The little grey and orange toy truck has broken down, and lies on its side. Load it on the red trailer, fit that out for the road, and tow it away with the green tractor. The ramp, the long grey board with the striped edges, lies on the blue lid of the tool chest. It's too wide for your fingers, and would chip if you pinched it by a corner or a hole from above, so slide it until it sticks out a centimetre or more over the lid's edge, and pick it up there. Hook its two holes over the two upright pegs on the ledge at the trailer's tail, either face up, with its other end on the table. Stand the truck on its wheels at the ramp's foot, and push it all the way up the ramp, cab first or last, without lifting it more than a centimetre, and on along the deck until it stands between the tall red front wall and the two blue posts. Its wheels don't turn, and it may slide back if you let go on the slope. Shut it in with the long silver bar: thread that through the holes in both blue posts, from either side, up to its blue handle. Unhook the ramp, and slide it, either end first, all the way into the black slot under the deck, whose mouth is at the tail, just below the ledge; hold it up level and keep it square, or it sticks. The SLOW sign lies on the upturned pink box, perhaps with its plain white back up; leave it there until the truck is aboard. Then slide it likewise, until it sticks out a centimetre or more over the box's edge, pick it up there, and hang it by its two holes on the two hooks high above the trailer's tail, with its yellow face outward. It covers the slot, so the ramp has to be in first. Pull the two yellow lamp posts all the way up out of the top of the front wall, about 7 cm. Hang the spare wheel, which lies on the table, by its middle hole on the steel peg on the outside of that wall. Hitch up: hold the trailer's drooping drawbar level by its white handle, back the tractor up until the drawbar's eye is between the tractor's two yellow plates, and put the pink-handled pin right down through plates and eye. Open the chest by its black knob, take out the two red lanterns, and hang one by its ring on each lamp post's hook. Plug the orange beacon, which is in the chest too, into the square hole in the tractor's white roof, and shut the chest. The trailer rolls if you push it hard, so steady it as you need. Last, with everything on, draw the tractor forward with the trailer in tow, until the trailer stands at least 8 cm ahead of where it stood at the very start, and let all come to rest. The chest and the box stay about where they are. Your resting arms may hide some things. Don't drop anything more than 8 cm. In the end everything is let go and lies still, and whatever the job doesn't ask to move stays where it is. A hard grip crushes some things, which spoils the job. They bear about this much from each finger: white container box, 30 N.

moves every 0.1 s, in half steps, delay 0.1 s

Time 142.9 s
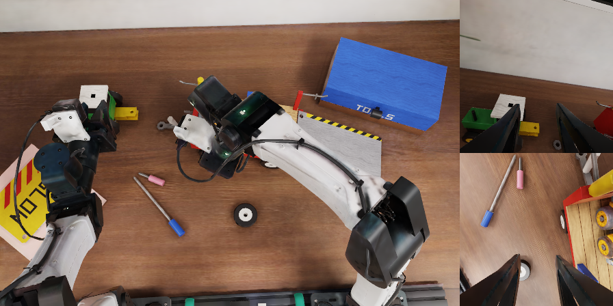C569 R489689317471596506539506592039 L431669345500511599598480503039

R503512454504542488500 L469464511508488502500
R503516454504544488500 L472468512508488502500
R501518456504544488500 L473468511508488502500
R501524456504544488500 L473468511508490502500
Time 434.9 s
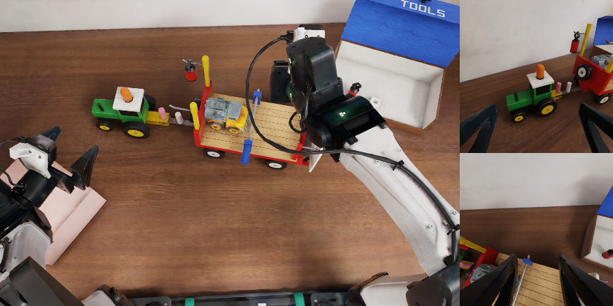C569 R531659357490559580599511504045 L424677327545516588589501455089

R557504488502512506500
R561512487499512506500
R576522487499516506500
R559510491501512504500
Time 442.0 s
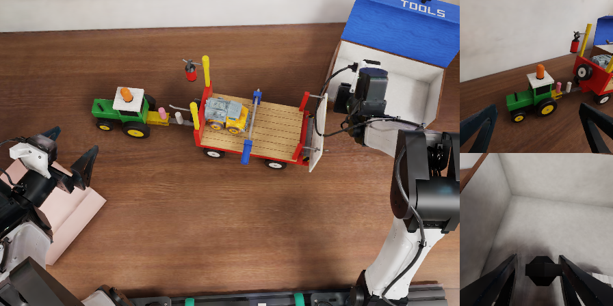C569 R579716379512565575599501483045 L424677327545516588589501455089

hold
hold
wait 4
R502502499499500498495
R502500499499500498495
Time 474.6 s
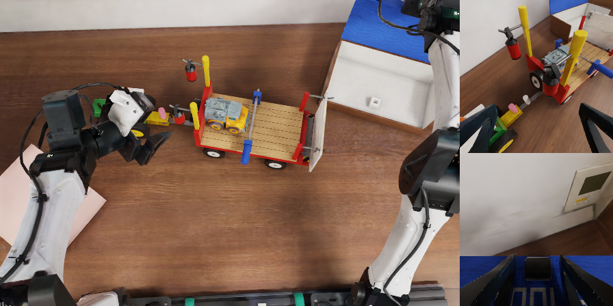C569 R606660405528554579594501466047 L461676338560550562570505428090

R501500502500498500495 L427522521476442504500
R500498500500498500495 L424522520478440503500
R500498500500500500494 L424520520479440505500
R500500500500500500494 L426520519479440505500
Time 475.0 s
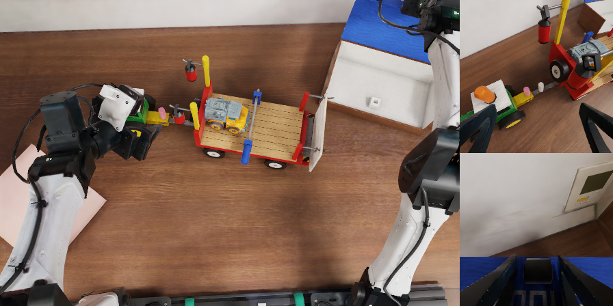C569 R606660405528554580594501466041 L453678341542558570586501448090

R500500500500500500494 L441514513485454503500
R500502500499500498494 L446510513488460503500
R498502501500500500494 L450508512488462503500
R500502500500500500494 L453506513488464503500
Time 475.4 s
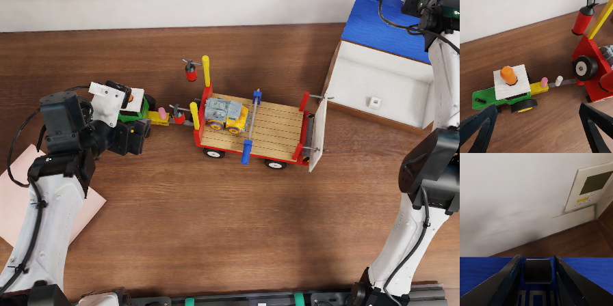C569 R606660405528554580594501466033 L447680342528563573594499465090

R500502500500500500494 L461502514491470504500
R500502500500500500494 L465496516493474505500
R500502500500500500494 L469494519495478503500
R498502501500500500494 L470496520492478503500
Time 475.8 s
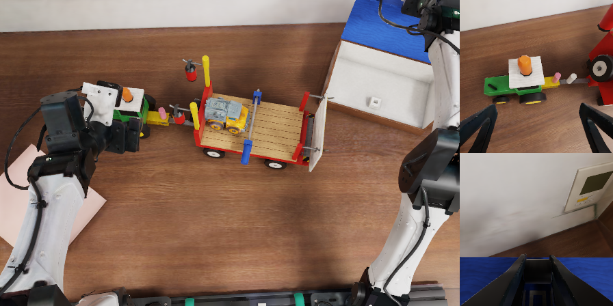C569 R606660405528554580594501466024 L442682342516567573598499479090

R500502500500500500494 L472498519492478503500
R500502500500500500495 L474498518492480503500
R500502500500500500495 L480498516495486503500
R498502501500500500507 L484496516497490502500
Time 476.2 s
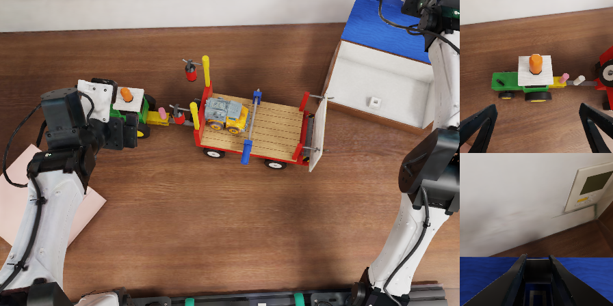C569 R606660405528554580594501466024 L440682343510569571599499487090

L489498515498494501500
L491496516
L493496515
L493496515
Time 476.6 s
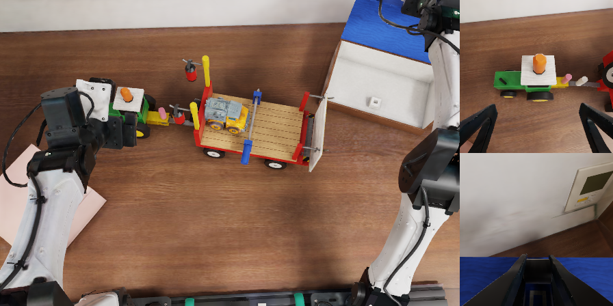C569 R606660405528554580594501466024 L439682343509569571599499489090

L492498510
L496498505
hold
hold
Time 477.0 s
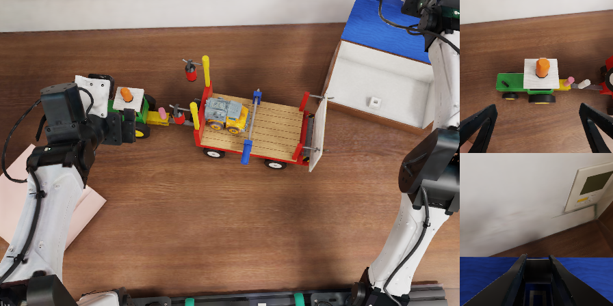C569 R606660405528554580594501466024 L438681344508570571599500490090

hold
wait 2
R497500488
R493498476
R487496460
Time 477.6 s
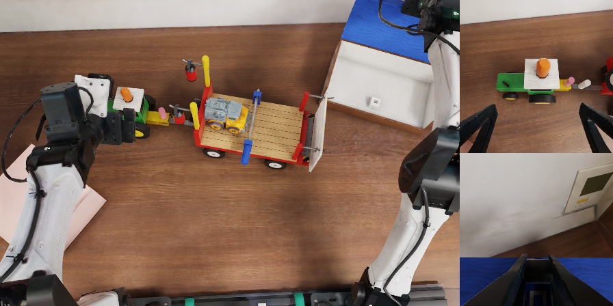C569 R606660406528553580594501466024 L438681344508570571599500490090

R485494450
R482494442492500503500
R484494441492502503500
R485496442494502502500
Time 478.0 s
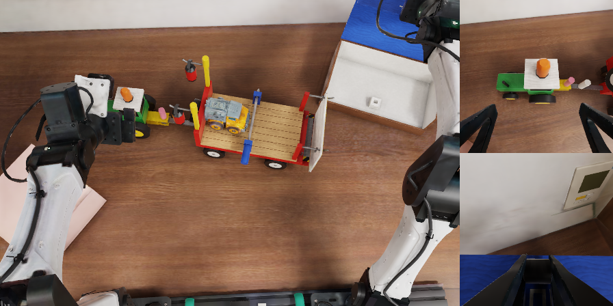C569 R604660400528553580594501467024 L438681344508570571599500490090

R485496442
R485500442
R487502441
R485502442
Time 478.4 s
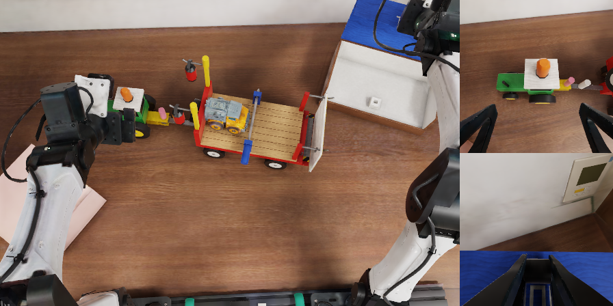C569 R602661393527553580594501467024 L438681344508570571599500490090

R485506442
R486508444
R486510444
R486512444496502501500
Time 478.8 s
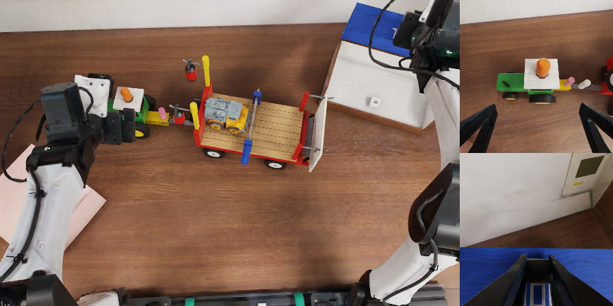C569 R599663386527554580594501467024 L438681344508570571599500490090

R487514446
R487516449
R488518450
R488520450496502501500
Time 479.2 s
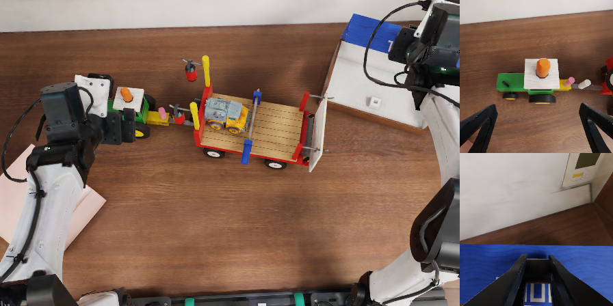C569 R597666379527554580594501467024 L438681344508570571599500490090

R489522452
R488524455
R488526455
R489536452
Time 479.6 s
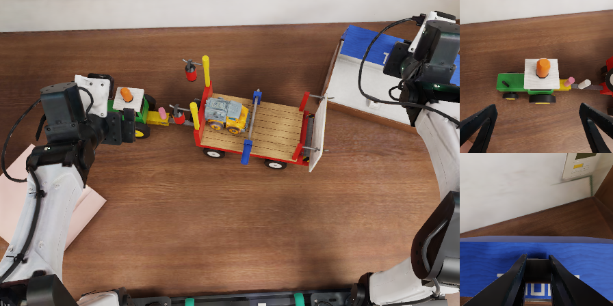C569 R595669375527555579595501467024 L438681344508570571599500490090

R488542450496504501500
R486556447494504502500
R486566444494504502500
R486578447494504502500
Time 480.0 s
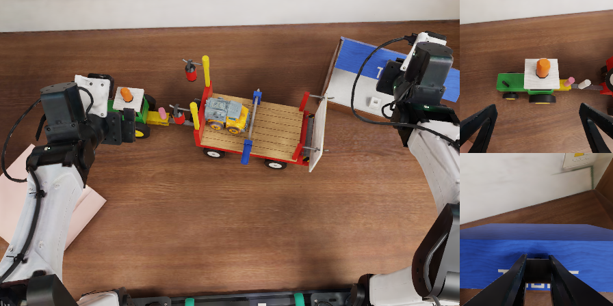C569 R593677367527555579595501467024 L438681344508570571599500490090

R488584450494504502500
R490588461494504502500
R493586468494504502500
R498556479
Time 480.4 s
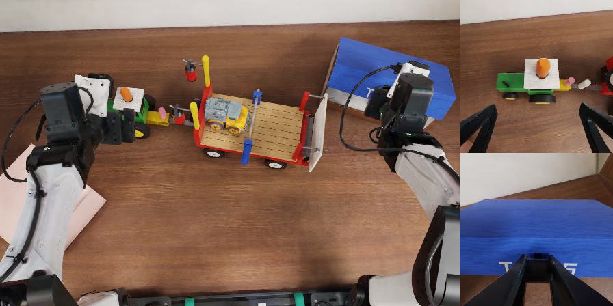C569 R590692360526557578595501467024 L438681344508570571599500490090

R501544487
R502532492
R503524493
R504524495
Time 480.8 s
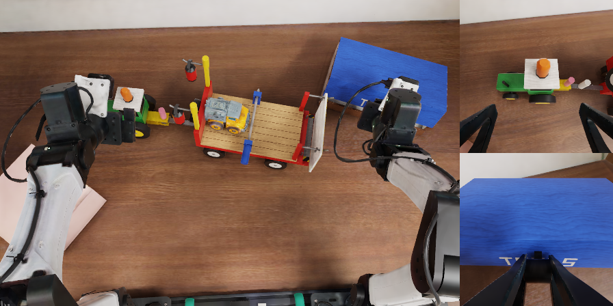C569 R590700359526558577595501467024 L438681344508570571599500490090

R502520496
R502522496
R503512498500504500500
R505508497
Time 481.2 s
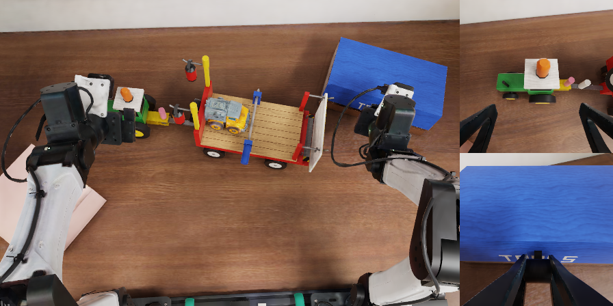C569 R590705359526558577594501467024 L438681344508570571599500490090

R503506498
R503508498
R503510498
R503510498
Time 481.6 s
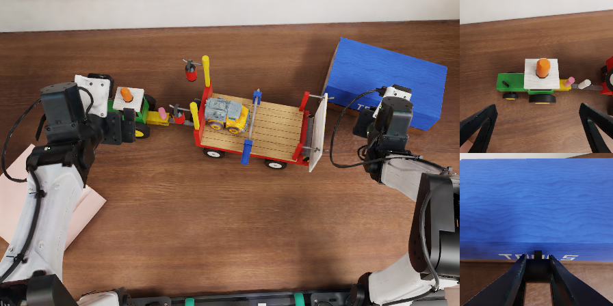C569 R590707359526559577594501467024 L438681344508570571599500490090

R503508498
R503502498
R503498498
R505498497
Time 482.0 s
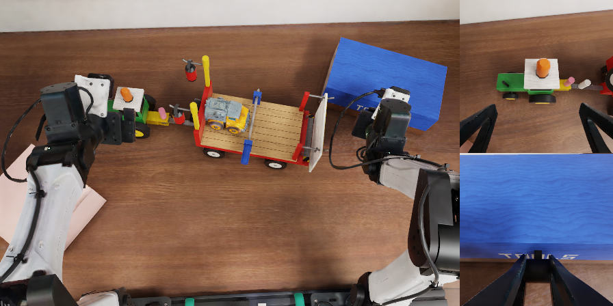C569 R590709359526558577594501467024 L438681344508570571599500490090

R503498498
R503498498
R503498498
R503498498
R503498498
R503498498
R503498498
R503498498
R503498498
R503498498
R503498498
R503498498
R503498498
R503498498
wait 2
R501500497500500500522 L504518517
R501500497500500500522 L510534532
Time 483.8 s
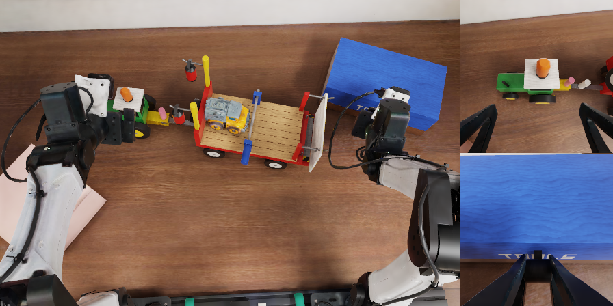C569 R590709358528558576594501465034 L438682345508570571599500490090

R490486485500496500512 L516552548
R481472472500492500500 L519558552498502501500
R477452463502492499500 L516550548
R475440464504492499500 L509540542
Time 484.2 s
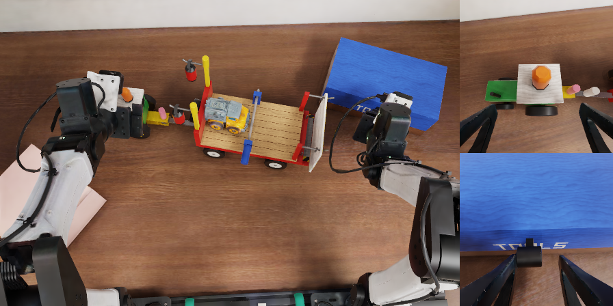C569 R590706353530560575593501463045 L441692353509571570599500488090

R475432474504492499500 L507530539
R476430483503492501500 L506528537
R476426490503492501500 L505518525
R477418501507490500500 L503510512
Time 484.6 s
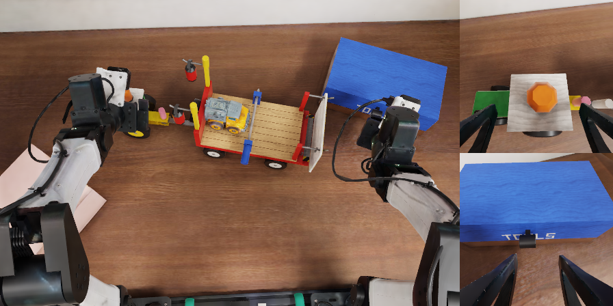C569 R589699346530561573593500462045 L442696358508571570599500488090

R480424516512490499500 L503498508
R480424521512490499500 L503496508
R481432515507490500500 L503496508
R481430515509490499500 L503496508
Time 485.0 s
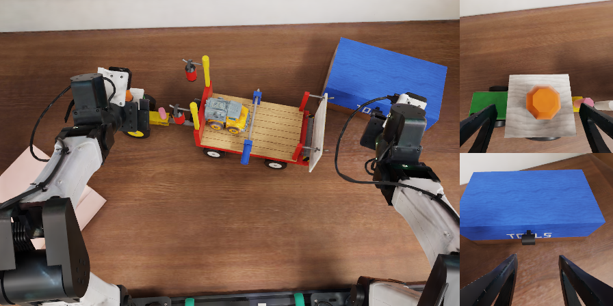C569 R588692344530562573593500462045 L442697358508571570599500488090

R482430520512490499500 L503500505
R481438518512490499500
R480448516509490499500
R480448516507490500500
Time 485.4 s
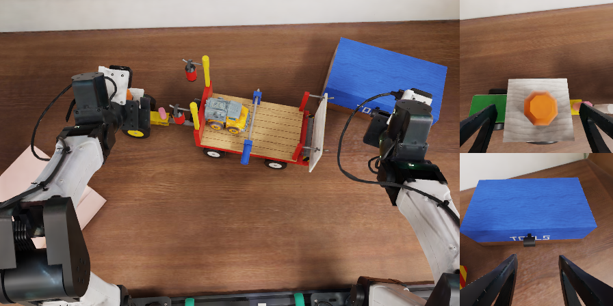C569 R588686343530561573593500462045 L442697359508570571599500489090

R481448518509490499500
R484446518510490500500
R482448517509490499500
R482452517509490499500
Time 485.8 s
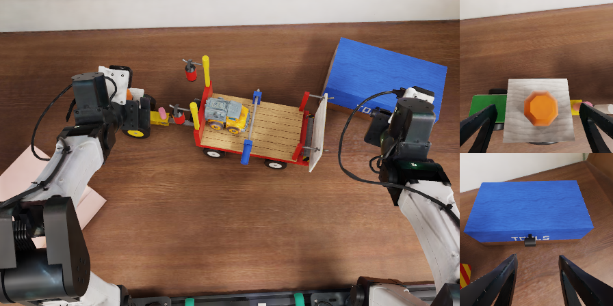C569 R588684343530561573593500462045 L442697359508570571599500489090

R484456518509490499500
R484462518507490500500
R482464520507490500500
R483466521507490500500
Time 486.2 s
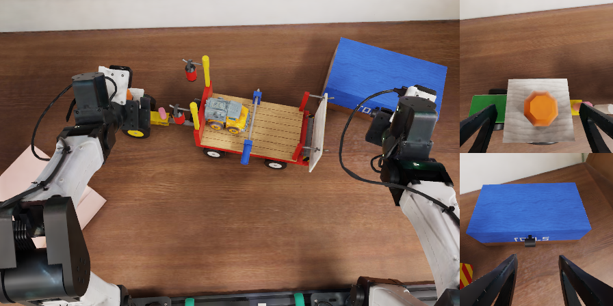C569 R588682343530561573593500462045 L442697359508570571599500489090

R483466521507490500500
R486474515507492500500
R487488509503492501500 L499500498500500500495
R491496504500494500500 L499500498500500500495
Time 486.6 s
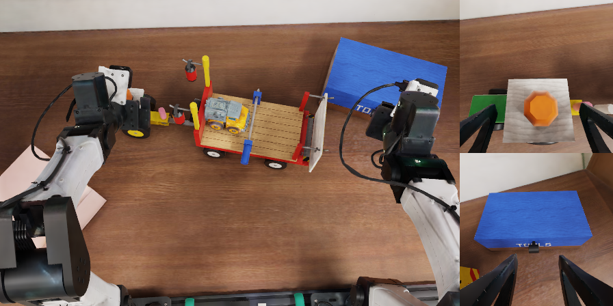C569 R586679345529559576593501464045 L442697359508570571599500489088

R493496505 L499500498500500500490
R497498502 L499500498500500500490
L499500498500500500490
L499500498500500500490
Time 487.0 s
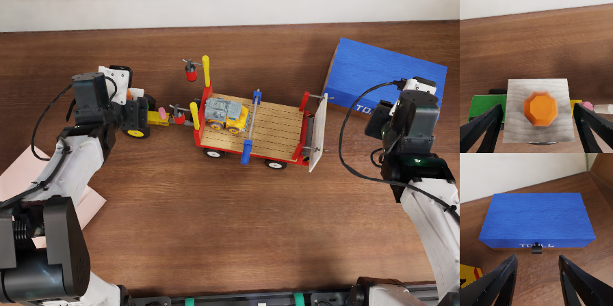C569 R585678345527558577594501466045 L442697359508570571599500489074

L499500498500500500490
L499502498500500500490
L499500498500500500490
L499502498500500500490
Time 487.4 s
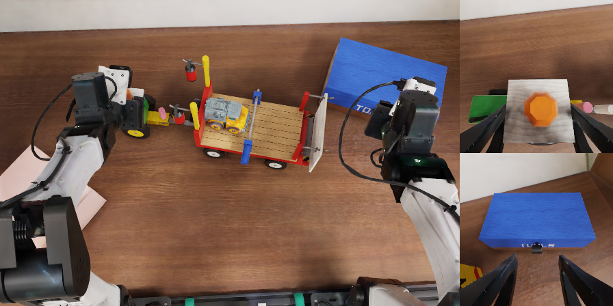C569 R585678345527558576594501466045 L442697359508570571599500489061

L499502498500500500490
L501502497500500500495
L499502498500500500495
L499502498500500500495
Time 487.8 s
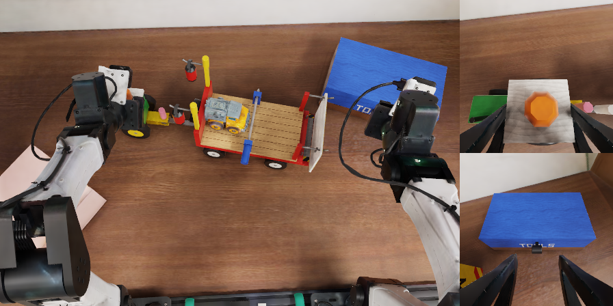C569 R585678345527558576594501466045 L442697359508570571599500489061

L501502497500500500505
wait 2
L481502501
L463500503
L448500506
L436500510
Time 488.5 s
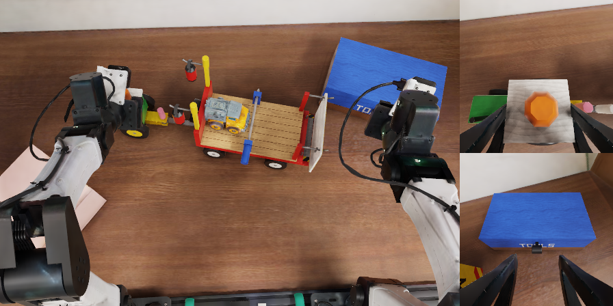C569 R585678345527558576594501466045 L440696359509570571599500488061

L429500512499502503500
L420500514
L420500514
L424500513
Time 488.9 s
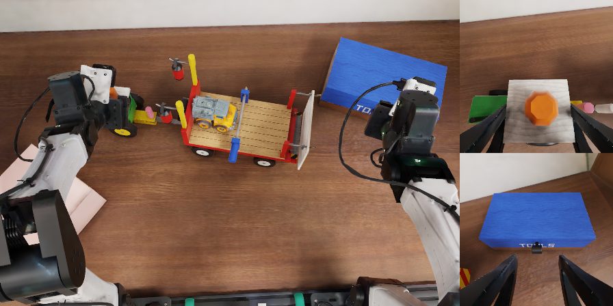C569 R585678345527558576594501466045 L431696360510569572599500487061

L429500512
L429498512
L448498509
L451500509
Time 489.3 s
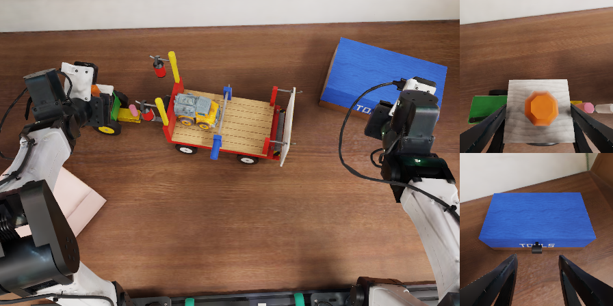C569 R585678345527558576594501466045 L423696362509569572599500487061

L452500508
L452498508
L458500507
L461500507
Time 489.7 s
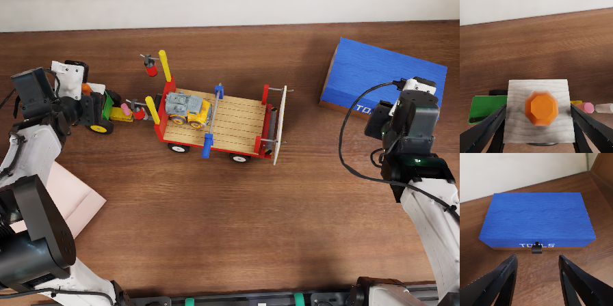C569 R585678345527558576594501466045 L418696362509569572599500487061

L463500506498502501500
L463500506
L460500505
L460500505
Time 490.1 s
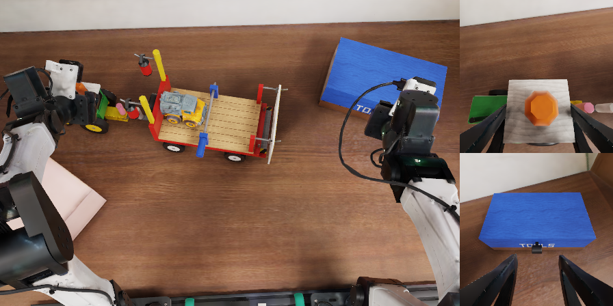C569 R585678345527558576594501466045 L415696363510569571599500486061

L461500507
L467500505
L473500504
L479500505
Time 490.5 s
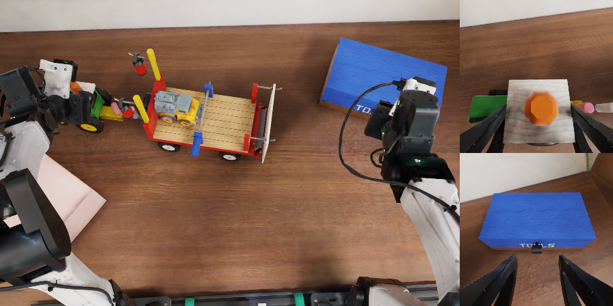C569 R585678345527558576594501466045 L413696363510569571599500485061

L479500505
L479500505
L482500502
L487500502
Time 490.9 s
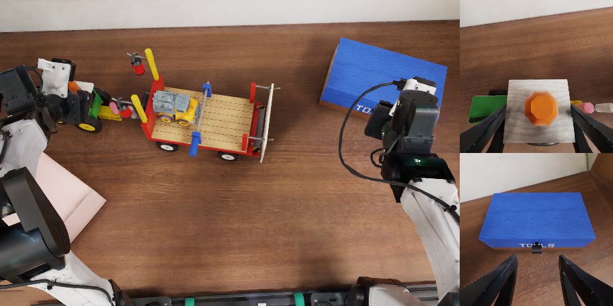C569 R585678345527558576594501466045 L411696364511569571599500485061

L493500500
hold
hold
hold
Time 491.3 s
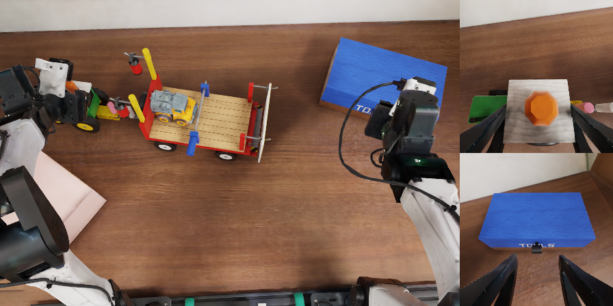C569 R585678345527558576594501466045 L411696364511570571599500485061

L498500501500498500527
L498500501500498500527
L503498501500500500515
L511494502
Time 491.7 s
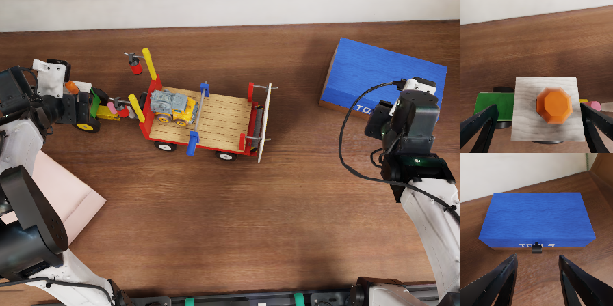C569 R585678345527558576594501466045 L409697363509570571599501487087

L512494504
L512494504
L508480487
L504466471
L502450460
L500430457507502503500
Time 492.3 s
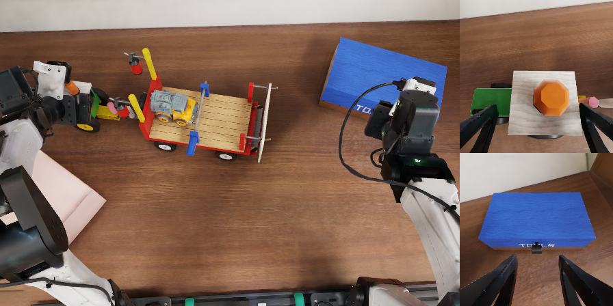C569 R585678345527559576594501466045 L409696361509572569599499487087

L499422452507502503500
L501422451
L502418453504504499500
L498406458506506501500
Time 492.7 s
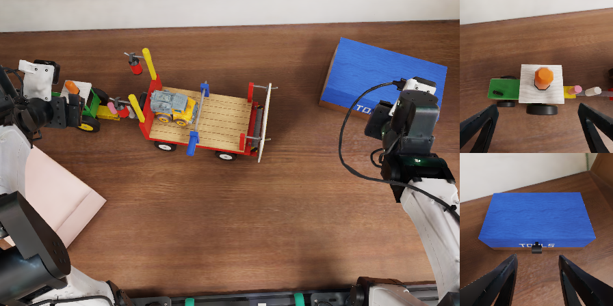C569 R585678345527559576594501466045 L408686353509573567599498489087

L497398468511506505500
L496398473513506505500
L502426482512506504500
L502454492509504503500
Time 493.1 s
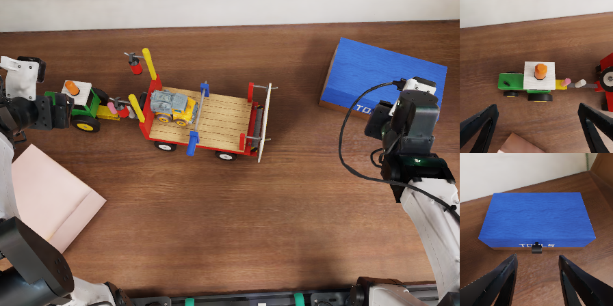C569 R585678345527559576594501466045 L407674349509572569599499488087

L505474494507504503500
L505480494506504501500
L505480494506504501500
L505480494506504501500
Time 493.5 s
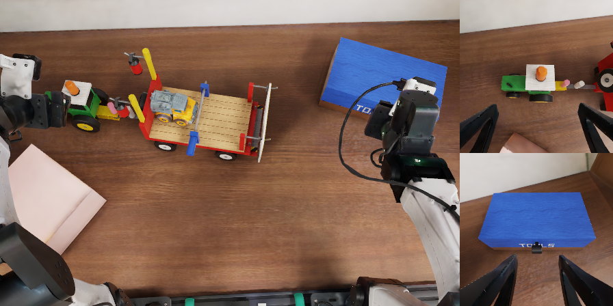C569 R585678345527559576594501466045 L407673349509572569599499488087

L504482495506502501500
L502486496
L501494497
hold
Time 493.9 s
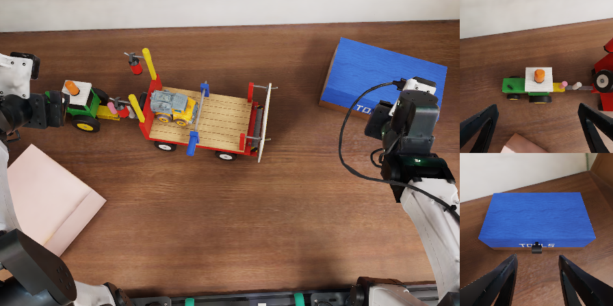C569 R585678345527559576594501466045 L408670348509570571599501486087

L499504498
L502504499
L502504499
L502504499
